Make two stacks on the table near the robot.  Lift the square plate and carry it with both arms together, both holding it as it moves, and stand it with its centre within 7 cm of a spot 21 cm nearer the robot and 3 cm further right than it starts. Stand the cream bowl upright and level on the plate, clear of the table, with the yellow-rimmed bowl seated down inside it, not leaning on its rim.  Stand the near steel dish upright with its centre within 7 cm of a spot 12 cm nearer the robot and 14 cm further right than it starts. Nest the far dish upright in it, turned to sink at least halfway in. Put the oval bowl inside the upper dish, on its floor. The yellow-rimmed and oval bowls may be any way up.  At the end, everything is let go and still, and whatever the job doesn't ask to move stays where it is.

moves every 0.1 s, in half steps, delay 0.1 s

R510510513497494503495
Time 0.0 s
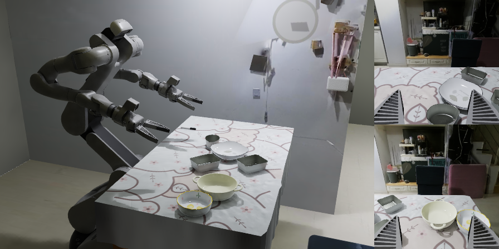C520 R476653634588532466465500406119e331609711 L519655754587534464462499407119e368604816

R518520524497488506494
R539542549494476511483
R553556566490468515487
R565564579487462515479
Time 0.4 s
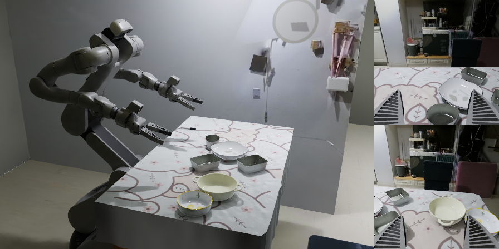C520 R480659641590537475476495403102e331614705 L519655754587534464462499407119e368604816

R571566585487458515485
R571568585487458518478
R572566583484458518486
R572566581484458518478
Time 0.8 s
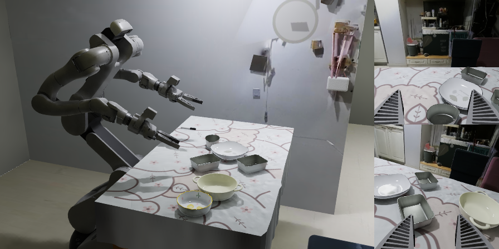C520 R493674659588548498505485401070e338630686 L519655754587534464462499407119e368604816

R574566576486458517486
R568556565486462514482
R563548554484466512490
R547534535489476508490
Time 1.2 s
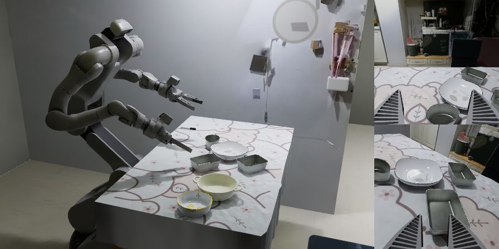C520 R505688676579559517535480408041e354644666 L519655754587534464462499407119e368604816

R535520516491484505500
R518510507496492501500
R510500499
hold
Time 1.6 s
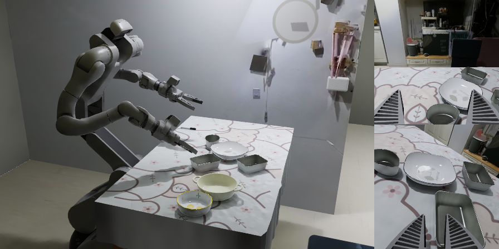C520 R510692680575563522545478413034e365648658 L519655754587534464462499407119e368604816

hold
hold
R514510500 L499506501501504501493
R525522503 L497514500503510503493
R535528508 L494530497505520509480
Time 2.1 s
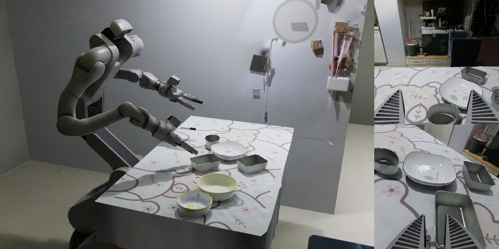C520 R512694680575563522545477414034e366648658 L519655754586535463460499408114e369604818

R542530509 L492540497507526510483
R539524509 L490544496508532511473
R535518508 L489548497510534513481
R525512506500500500483 L492548497510536513473
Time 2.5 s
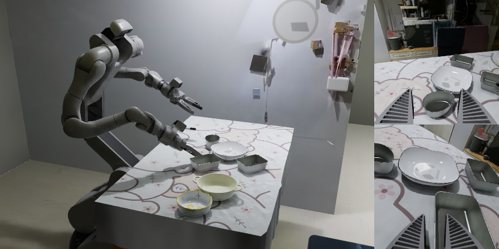C520 R519700682575563522545477414034e372651660 L517663754575543449443501418078e375606825

R518508505500500500483 L492548497510536513482
R510504502500500500477 L493544496510532510477
R504502501500500500486 L494538497508528509486
R503500503 L496528499506520506488
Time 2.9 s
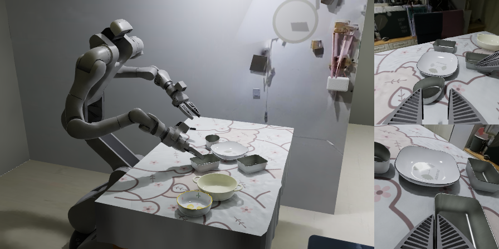C520 R521702683574563522545477414002e375652660 L515673754557553437426501433043e387608835

R504500504 L497518500504514504495
R503488503 L499508499501506501500
R499476501
R493456496500502500500 Le506494506
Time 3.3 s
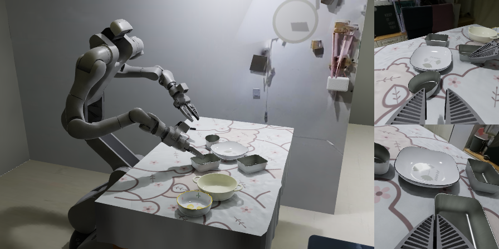C520 R522701683574563522545477414001e376652660 L514676754551556434421500439034e393609840

R489442488 Le507494507
R485448484500504500500
R483460483500506500500
R486482491
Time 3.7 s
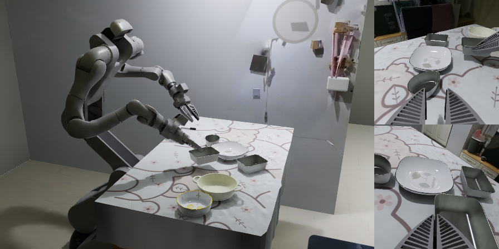C520 R520691681575563521543477413001e376652659 L514676754551556434420500439034e394608840

R492498497
R497502497
R497502497
R499502496
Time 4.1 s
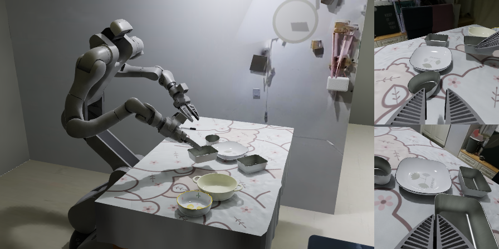C520 R519689681575563520542478412001e375651659 L514676754551556434421500439034e394608840

hold
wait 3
R485500490500504500500
R469502480500506500500
R445504466500512500500
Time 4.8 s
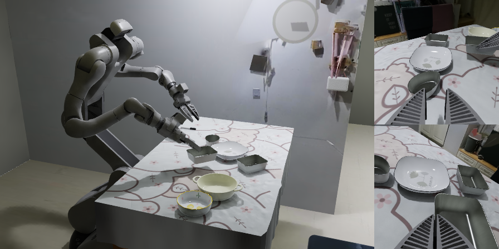C520 R517690679575563519541478411001e372650660 L514676754551556434421500439034e394608840

R429506455499516499500
R420510457500516500500
R420512463501516501500
R428514466501514501500
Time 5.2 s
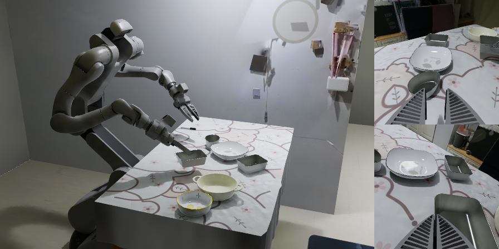C520 R504690668578562509530476408001e356645665 L514676754551556434421500439034e394608840

R434514469501512501500
R444518473501510501500
R451524481503510500500
R470532490503506500500
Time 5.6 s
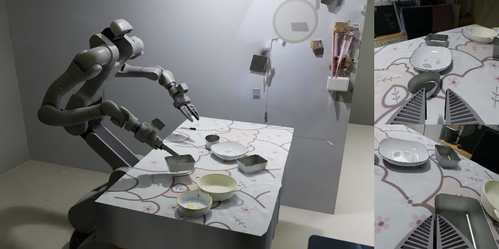C520 R492693661578563502522476406001e344637671 L514676754551556434421500439034e394608840

R484540498
R496534499
R500528500
R501518504
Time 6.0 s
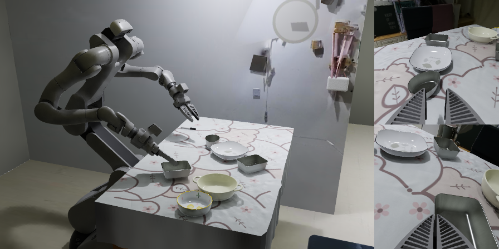C520 R489700659578563501521476405001e340635674 L514676754551556434421500439034e394608840

R503512506
R504506507501502499522
R504502507501502499522
R503500506500500500515
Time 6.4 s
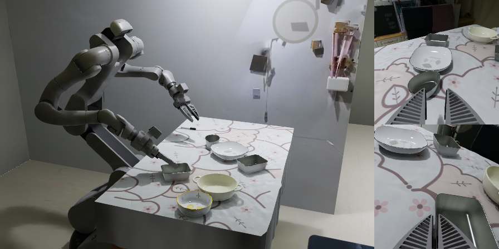C520 R489702659578563501520477405013e340635674 L514676754551556434421500439034e394608840

hold
R504498504
R504498504
hold
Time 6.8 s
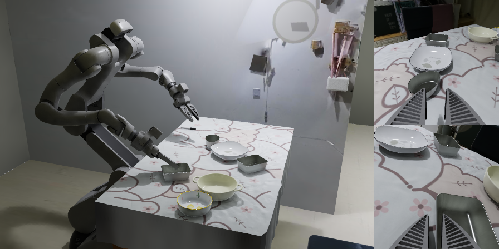C520 R489702660578563501520476405021e340635674 L514676754551555434421500439034e394608840

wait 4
R499484504 L514504495496496504500
R498466507 L528508489493490510500
R504458513503500500500 L557518478487476515500
R511458517507500502500 L580524468481468518500
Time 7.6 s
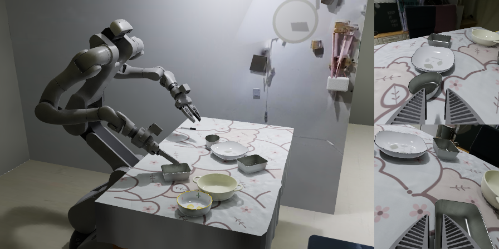C520 R489698660578563501520476405021e342636674 L518678753552555435425494435034e397613839

R549470522520500500500 L597524462477464522500
R584482527530502499500 L604522461476462524500
R613490525537504498506 L607522458474460522500
R627492528541504497506 L607522455474460522500
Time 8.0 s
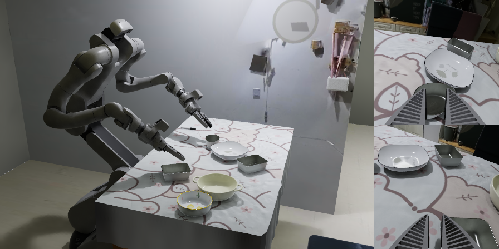C520 R499694666577563510520492402022e354644674 L536684746559555441447472420034e409634826

R634492527542504498506 L597524457476464521500
R634492529542504498500 L587522455477468519500
R634490529542504498505 L560522464483478514500
R634492529542504498500 L537520470487486507500e527516468
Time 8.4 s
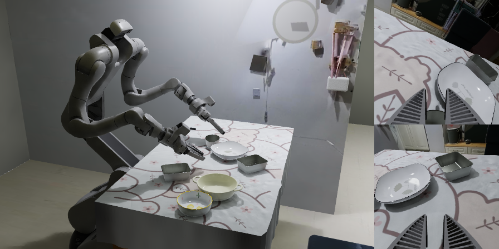C520 R524695673577558527517521404029e382654676 L554691740565556449473454415034e420650806

R621490522538504499500 L517512486493494504500e513502502
R607488522535504499500 L507502499
R579488516526504498500
R556490510518502496500
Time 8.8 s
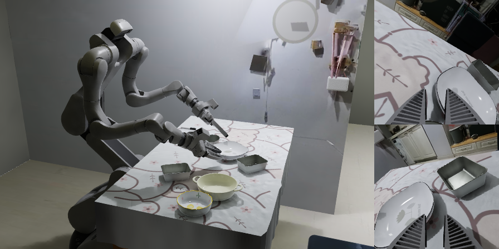C520 R545696678577551538514545412031e405654677 L557693737566555449478449417034e423651803

R530492505509502497500
R513492499 Le503496511
R504494499 Le503496511
R501496499
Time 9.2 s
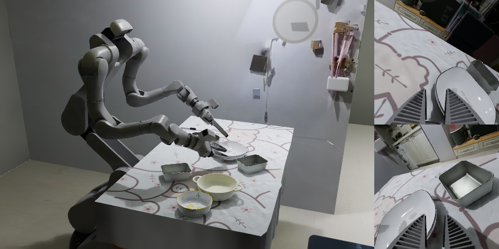C520 R551695679578548540514549414031e411653678 L557693737566555449478449417034e424651803

hold
hold
hold
hold
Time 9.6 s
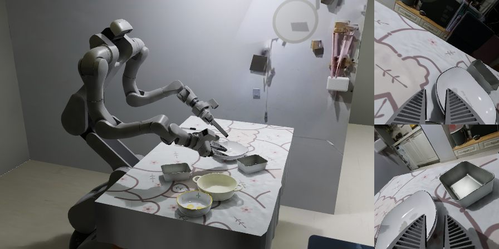C520 R551694679578547540514549414031e411653678 L557693737566555449478449417034e424651804

hold
hold
hold
R511510506503498500500 L511510492501500499500
R524518516 L522518482
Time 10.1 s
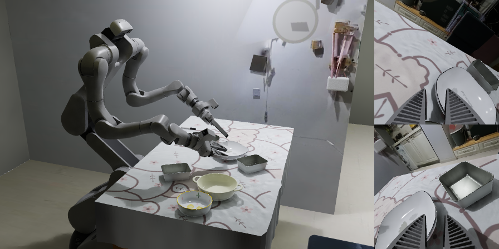C520 R551695679578547540514550414031e411653678 L557693736566555449478449417034e424651804

R538520525 L534524478
R543522531 L540524475
R541520525 L537518478
R535514522 L531514481
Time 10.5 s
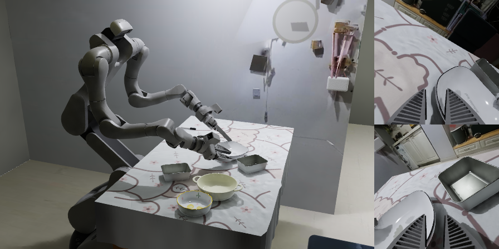C520 R557700682578547541514551415031e416652679 L563699732566556449478450416034e429652802

R525508517500500500491 L524508485501500499487
R517506514500498500491 L520504489501500499487
R511502512499498499474 L513500496501500499473
R507500507499498499480 L508498500500500500480
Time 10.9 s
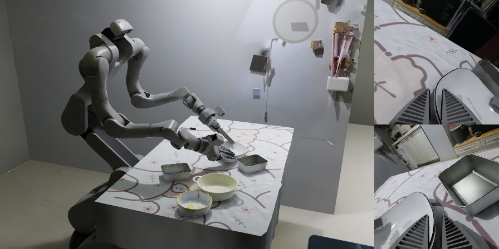C520 R562702685578547541514551415013e420651680 L566701728566556449478450416014e433653801

R503502503500500500495 L507500504501498499493
R501502504500500500495 L507500504501498499493
R499486504500500500495 L506484506501498499493e504498504
R497470506 L503468506e504498504
